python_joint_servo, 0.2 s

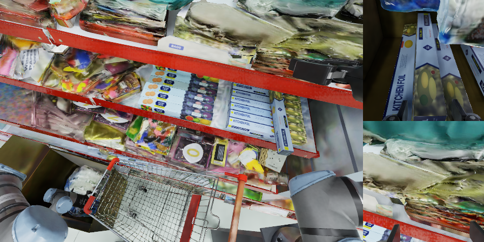R joints -8 -31 -125 -99 33 74, 374 -313 1450, 85 2 -53, 0 -100 -3, 87. L joints -34 -210 -67 -26 79 -15, 298 499 313, -14 -55 -83, 96 -28 1, 59. Camera 130 -12 1675, 50 -10 -86, -11 -99 5
right.servo_j([-0.147, -0.537, -2.187, -1.722, 0.581, 1.286])
right.gripper.move(0.087)
left.servo_j([-0.588, -3.662, -1.176, -0.453, 1.386, -0.259])
left.gripper.move(0.059)

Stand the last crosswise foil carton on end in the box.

left.servo_j([-0.580, -3.498, -1.373, -0.420, 1.391, -0.251])
left.gripper.move(0.058)
